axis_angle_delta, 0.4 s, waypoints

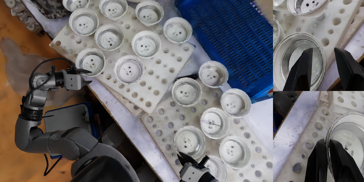R 214 -102 122, -2 80 -59, 90 27 33, 7. L 138 327 144, 75 -28 -60, -60 -67 -44, 30. Camera 132 43 849, 15 18 -97, 77 -64 0

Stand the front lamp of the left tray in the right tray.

right position: 0.0 0.0 0.0; gripper: 0.0
left position: 0.7 0.8 -2.3; rotation: -0.37 0.91 0.20 0.6; gripper: 3.2
